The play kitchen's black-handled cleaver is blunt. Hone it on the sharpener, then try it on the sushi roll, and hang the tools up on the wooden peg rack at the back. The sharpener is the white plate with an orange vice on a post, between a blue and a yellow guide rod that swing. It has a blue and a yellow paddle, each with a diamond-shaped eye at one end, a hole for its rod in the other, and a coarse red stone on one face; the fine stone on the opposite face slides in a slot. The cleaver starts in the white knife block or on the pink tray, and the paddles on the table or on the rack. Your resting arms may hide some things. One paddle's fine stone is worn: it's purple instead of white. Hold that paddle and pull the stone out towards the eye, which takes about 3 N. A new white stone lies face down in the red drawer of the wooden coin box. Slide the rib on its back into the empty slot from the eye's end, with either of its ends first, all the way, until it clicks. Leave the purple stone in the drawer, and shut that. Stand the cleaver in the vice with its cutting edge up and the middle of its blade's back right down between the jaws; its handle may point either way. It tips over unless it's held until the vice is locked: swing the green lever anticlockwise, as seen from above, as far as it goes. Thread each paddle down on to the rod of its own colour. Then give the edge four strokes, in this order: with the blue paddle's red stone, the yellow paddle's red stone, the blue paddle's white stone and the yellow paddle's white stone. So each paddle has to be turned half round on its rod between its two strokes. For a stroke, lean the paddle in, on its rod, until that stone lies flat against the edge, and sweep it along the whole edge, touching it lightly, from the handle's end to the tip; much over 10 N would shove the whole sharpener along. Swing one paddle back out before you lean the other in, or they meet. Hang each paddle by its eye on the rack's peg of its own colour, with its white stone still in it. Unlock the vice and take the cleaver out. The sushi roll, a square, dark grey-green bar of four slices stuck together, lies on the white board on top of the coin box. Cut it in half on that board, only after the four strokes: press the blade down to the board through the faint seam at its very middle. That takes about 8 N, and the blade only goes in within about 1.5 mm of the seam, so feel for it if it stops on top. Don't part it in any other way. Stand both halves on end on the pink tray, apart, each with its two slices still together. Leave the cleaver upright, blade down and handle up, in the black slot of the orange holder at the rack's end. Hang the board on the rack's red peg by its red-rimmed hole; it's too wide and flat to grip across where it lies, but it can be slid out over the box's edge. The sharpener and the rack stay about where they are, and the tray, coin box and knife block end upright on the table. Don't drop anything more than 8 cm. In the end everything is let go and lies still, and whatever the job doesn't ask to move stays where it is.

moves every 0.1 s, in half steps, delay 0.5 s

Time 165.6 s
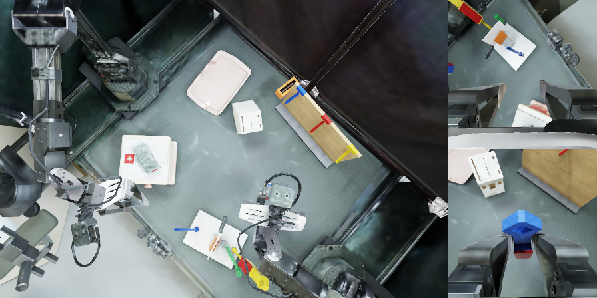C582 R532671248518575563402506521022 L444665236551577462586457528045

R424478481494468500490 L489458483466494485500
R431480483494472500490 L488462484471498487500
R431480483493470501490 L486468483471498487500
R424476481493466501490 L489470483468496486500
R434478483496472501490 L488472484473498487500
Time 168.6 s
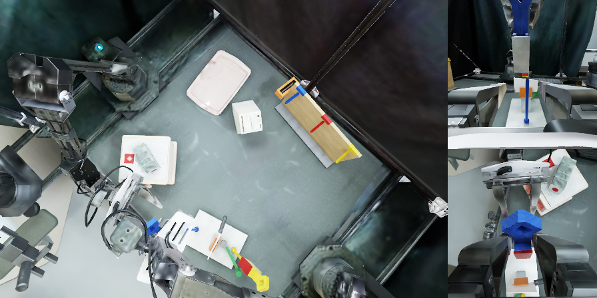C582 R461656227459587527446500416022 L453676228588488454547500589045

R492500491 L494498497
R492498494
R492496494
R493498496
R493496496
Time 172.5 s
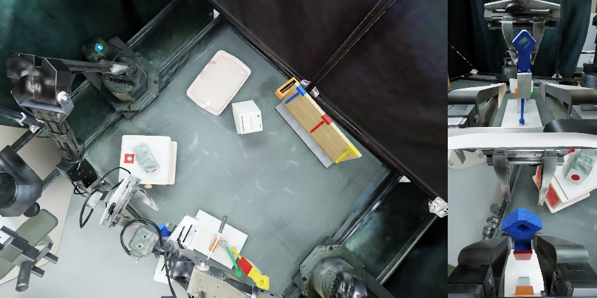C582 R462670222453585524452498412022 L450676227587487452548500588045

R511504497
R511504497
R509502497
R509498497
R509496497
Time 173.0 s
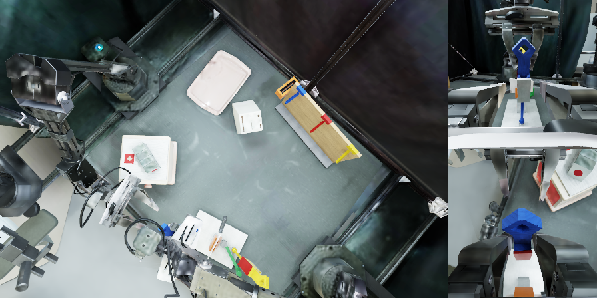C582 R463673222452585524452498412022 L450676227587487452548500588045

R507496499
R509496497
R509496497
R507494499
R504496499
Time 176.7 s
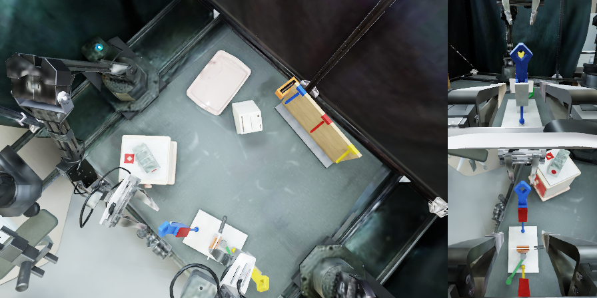C582 R490645209444578529451498413049 L450676227587487452548500588045

R552526473508500509500
R560532470511500512500
R569532462514498515500
R549526473511498509500
R550528474510498507500
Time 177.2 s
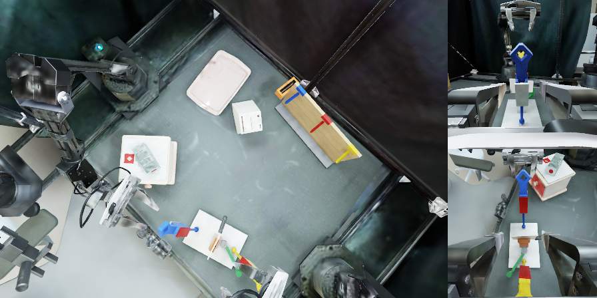C582 R503647201434568533452496412049 L450676227587487452548500588045

R559532475511500509500
R554532473513498507500
R550532474515498507500
R551532479517502509500
R550534477518500510500
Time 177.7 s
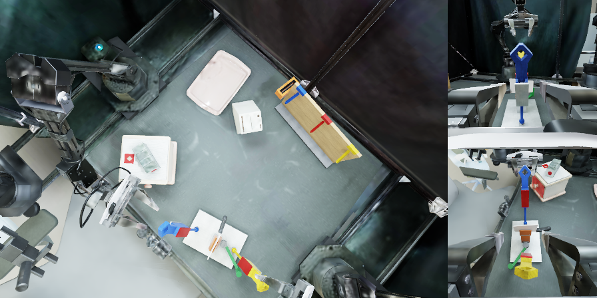C582 R515649194427557537452495412049 L450676227587487452548500588045

R544534480520500512500
R527548494519502515500
R511556500519502515500
R503556509518504513500
R500540508517504509500
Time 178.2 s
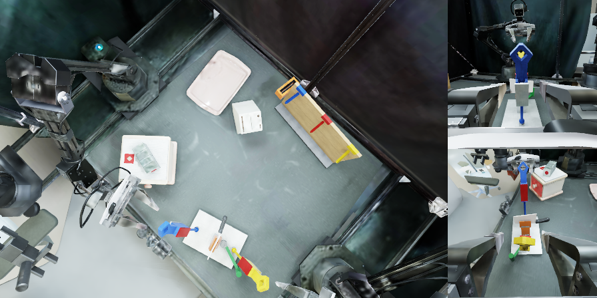C582 R527654188421548539452493412049 L450676227587487452548500588046

R491530508515502505500
R484522512513500502500
R481522515511502500500
R485520517510504502500
R487518512510502499500
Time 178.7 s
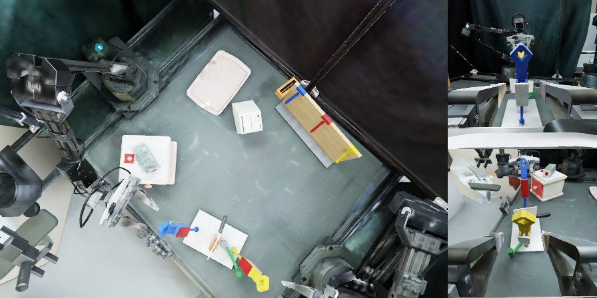C582 R532665185417537541453493412049 L450676227587487452548500588046

R488518511510500499500
R488518514510502499500
R488518514511502497500
R493516513511502497500
R497512508509502497500
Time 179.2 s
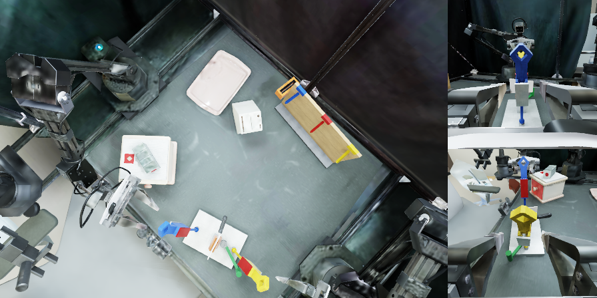C582 R529668187416535542453493412049 L450676227587487452548500588046

R500510506509502497500
R500508506509502497500
R500508506509502497500
R500508506509502497500
R501508507506502497500
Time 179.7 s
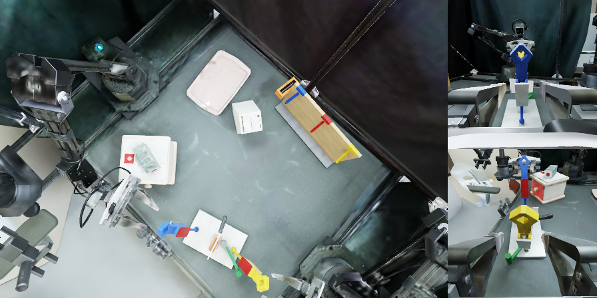C582 R527670188416534542454493412049 L450676227587487452548500588046

R500504506
R501502504
hold
hold
hold
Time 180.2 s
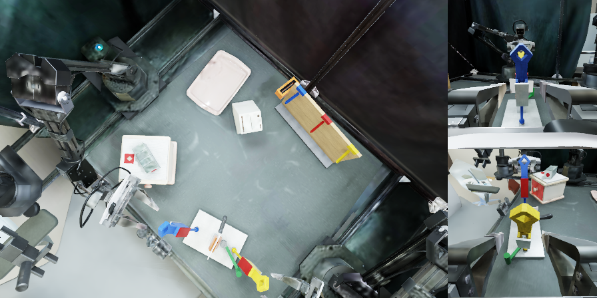C582 R527670188416534543453496412049 L450676227587487452548500588046

hold
R490506504497508503500 L514500492
R480510511494518506500 L530498485
R474512516496518504500 L542496480
R474508516498512504500 L547496480499498501500
R480500508497504503500 L534500487
R481498507 L527502488
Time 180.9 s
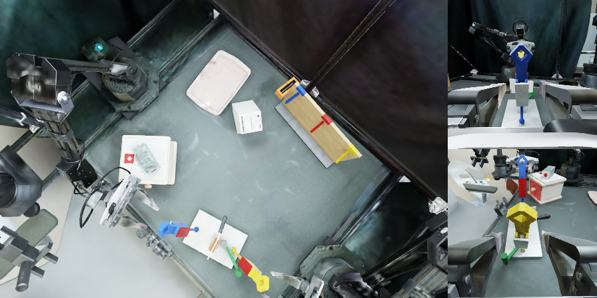C582 R526671189417534544452496412049 L450676227587487452549500587046

R481498507 L523502486
R483500508 L526504487
R489496505 L521504491
R493494501 L519504491
R496494498 L517504492
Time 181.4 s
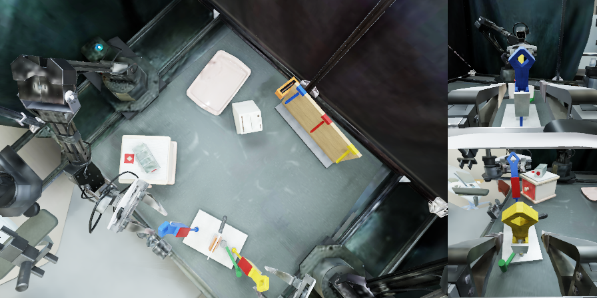C582 R523674191420533551445495417049 L457674224587487452549502587046

R496494498 L520504492
R496492498 L521504491
R497492500 L520504492
R497494500 L514504495
R499496499 L510506496
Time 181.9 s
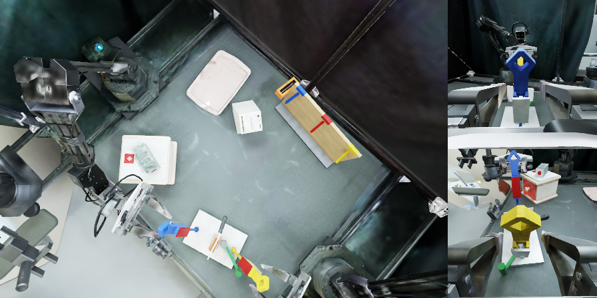C582 R520675192420533550445495417049 L460673221586487452549502587046

R500496500 L509506497
L507506499
L507504499
L507506499
L504504499
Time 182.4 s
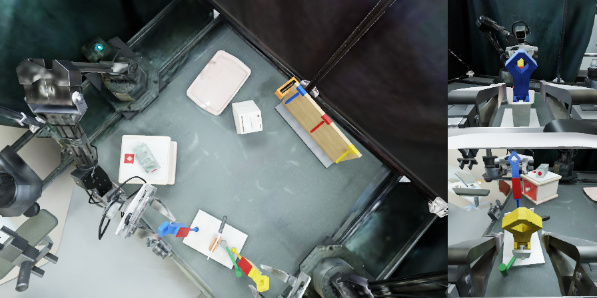C582 R520674192420533550445494417049 L462673220586487452549502587046

L504502499
hold
hold
hold
R500502500501500501460 L500498500500498500460
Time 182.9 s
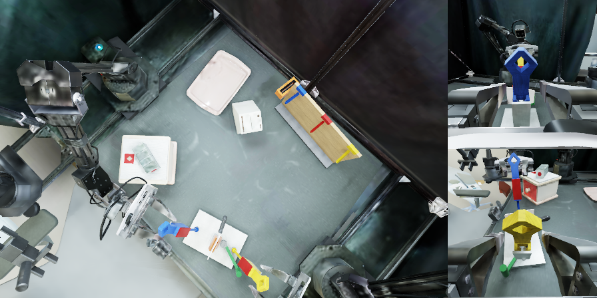C582 R520674192420533550445493417049 L463674220587487452549502587046

R500502500500500500460 L500498500500498500460
R500502500500500500463 L499500501500500500468
R500502500500500500479 L499502501500500500479
R500502500500500500479 L499500501500500500479
R500502500500500500479 L499502501500500500479
hold
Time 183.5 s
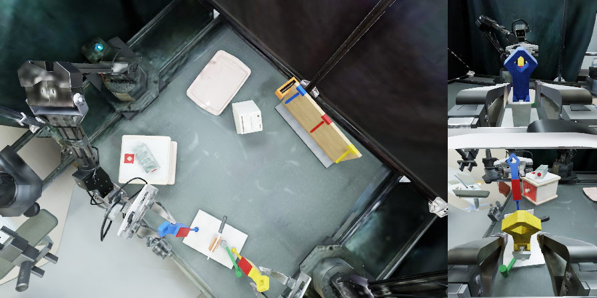C582 R520674193420533551444493417029 L463674220587487452548501588027

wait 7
L521490499501500516490
L544480500499500531490
L564474500499498542490
L574474502497494547490
L574478499497494547490
L575480498497494547490
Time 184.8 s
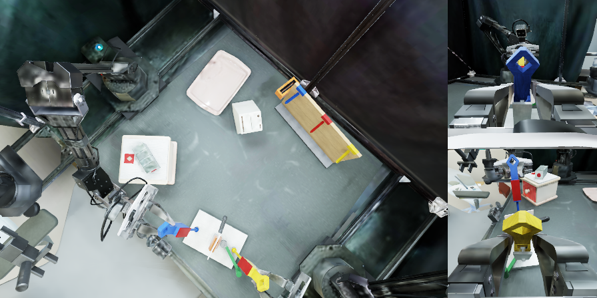C582 R520674193420532551444493417022 L464674220587488452548501588022

L574486496499496545490
L572488498497496544490
L569490498498496541490
L561492497496496537490
L552488497495496530490
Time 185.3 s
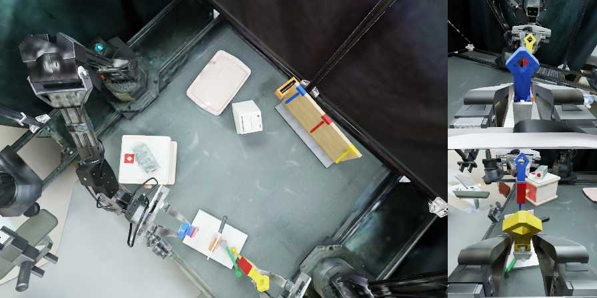C582 R520674193420532551444493417022 L476672220587516454544514589022

L535484497494498517490
L531482495494498511490
L527484494496498510490
L528486495497498511490
L530490497497498511490
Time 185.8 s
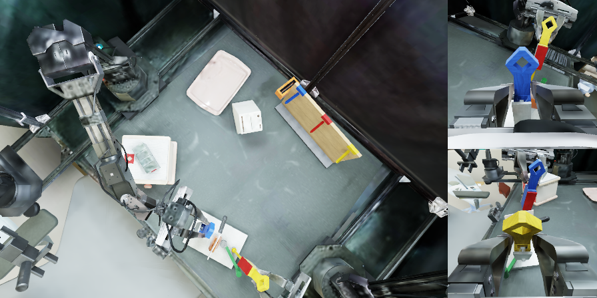C582 R520674193420532551444493417022 L489673220579543457535524590022

L528490495496498510490
L528488495497500508490
L528490495497500508490
L523486495497500506490
L517484495
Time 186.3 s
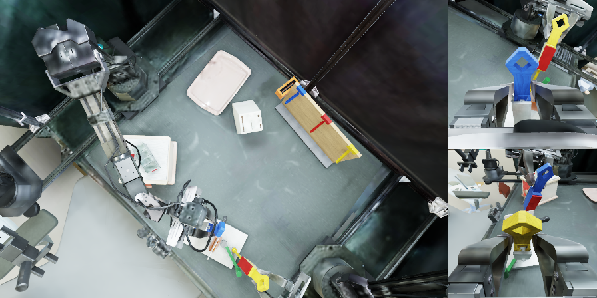C582 R520674193420532551444493417022 L494674220575552459531528591022

L514482495
L514480495
L514482495
L513480496
L511486497
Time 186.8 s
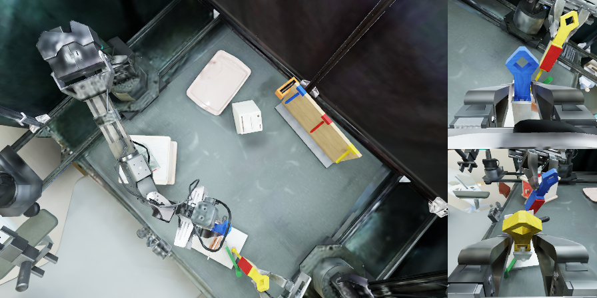C582 R520674193420532551444493417022 L497675220571558459528530591022

L507490499
L504492499
L503496500
L503496500
hold
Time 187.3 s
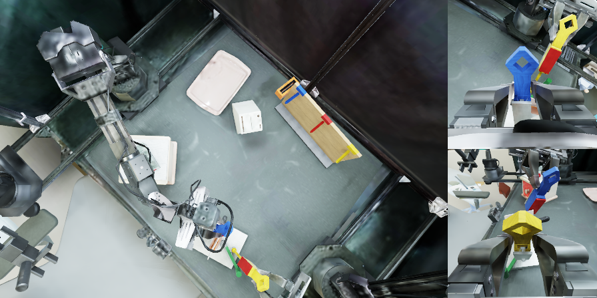C582 R520674193420532551444493417022 L498673219571557459528531591022

hold
L504500499500498503490
L510504496501498504490
L514510492504498507490
L517514492504498510490
L514512495503498506490
L510512499
L504510502
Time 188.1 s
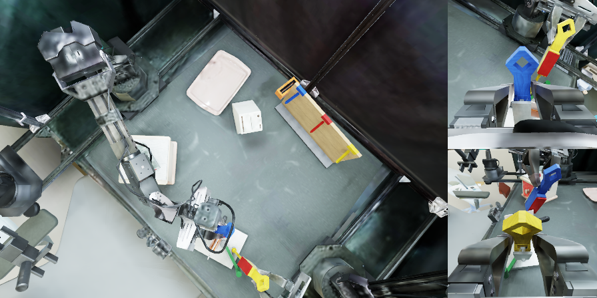C582 R520674193420532551444493417022 L499672219571557459528531591022

L504510502
L504508504
L503508503
L500500500
hold
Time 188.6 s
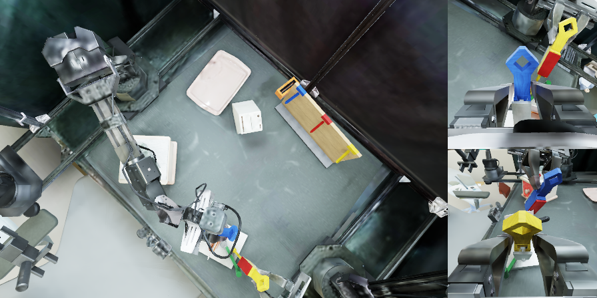C582 R520674193420532551444493417022 L500673217569560460527530592022

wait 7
L496500493504504496490
L489498483510506493490
L485498476514510492490
L477496470514510489490
L474496467514512489490
L473496465516512491490
L473498463516512491490
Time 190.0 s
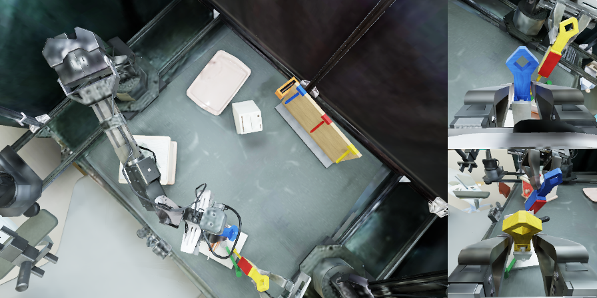C582 R520674193420532551444493417022 L500673217570560461527528592022

L473500463516512493490
L473504463516512493490
L470504462516512493490
L470504462516512493490
L468504461516512493490
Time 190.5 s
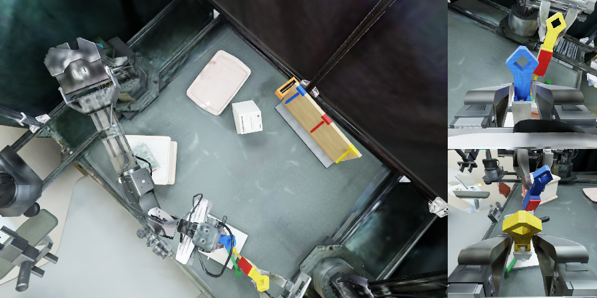C582 R520674193420532551444493417022 L498671212572559464534515593022

L470508462516512493490
L470508462516512493490
L468508464516512493490
L466508464516512493490
L465510467516512493490
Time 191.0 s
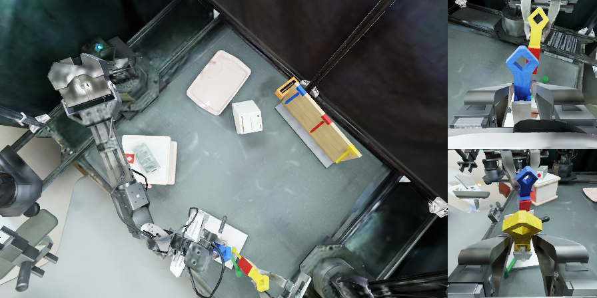C582 R520674193420532551444493417022 L496671207573559467539503592022

L466512464516512493490
L466514464517512495490
L464516465519512493490
L465516467517512495490
L464520468517512495490
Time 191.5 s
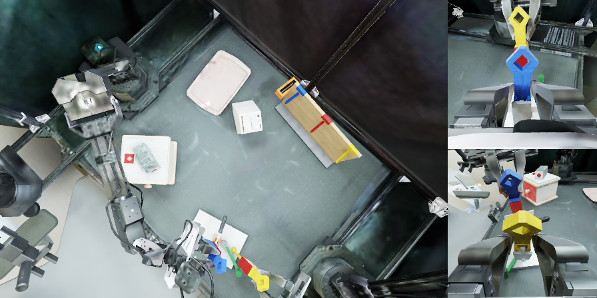C582 R520674193420532551444493417022 L493672201575559469544491589022

L467520471517512495490
L467520474514510495490
L469520477513510496490
L469520479513510496490
L471518481511508497490
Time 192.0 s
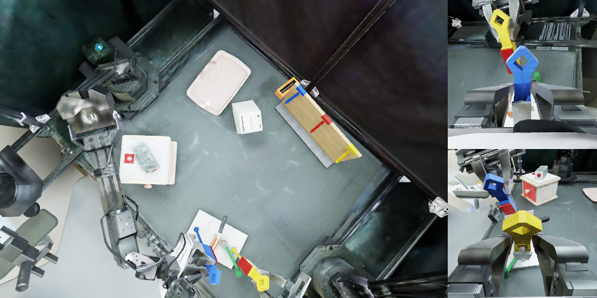C582 R520674193420532551444493417022 L490673196576558472548478585022

L471518481511508497490
L472518482510508499490
L475516488507506499490
L478514491506504500490
L480514494
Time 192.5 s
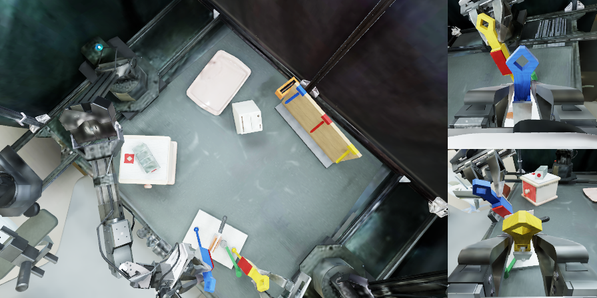C582 R520674193420532551444493417022 L488674192578557473551469580022

L480514494
L500500500500500500490
L500500500
hold
hold
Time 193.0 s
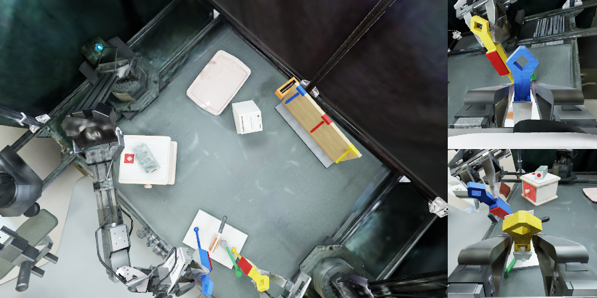C582 R520674193420532551444493417022 L486675190578557474551465578022

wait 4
L482502501497504494490
L463504502496508490490
L457490519483508485490
L458464537471506481490
L452452545462506478490
L448458550464508476490
R491494508495494491490 L446464551464508476490
R483486519486488483490 L446470551465508475490
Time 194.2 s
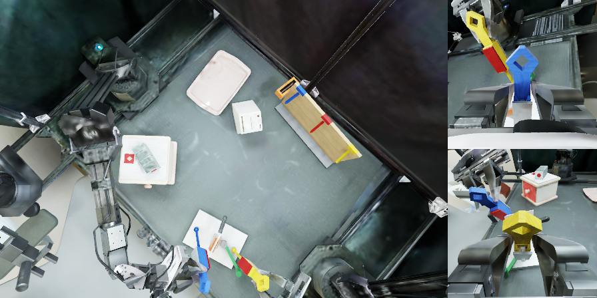C582 R520674193420532551444493417022 L484678191580554473551464578022

R475480532479490481490 L446476551465508475490
R472476532475492482490 L446482554465508475490
R472478529475496485490 L446486554465508475490
R474480528476500489490 L448492555465508475490
R472480529478502491490 L448496555465508475490
